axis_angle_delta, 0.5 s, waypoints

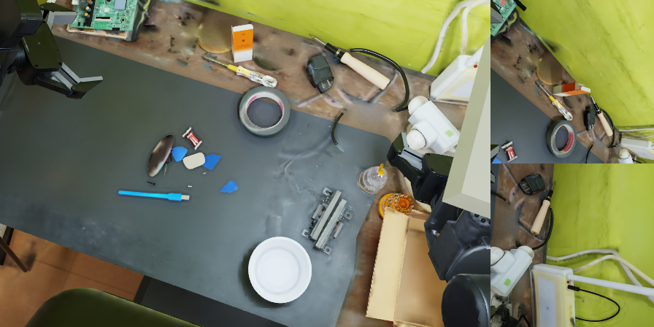R 463 -219 225, 80 13 -59, 15 -99 -1, 107. L 417 338 229, 62 -48 -62, -71 -68 -18, 107. Camera 157 -23 873, 25 10 -96, 36 -93 0

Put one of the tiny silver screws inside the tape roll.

left position: 0.2 -13.6 -3.3; rotation: 0.50 0.00 -0.86 45.7
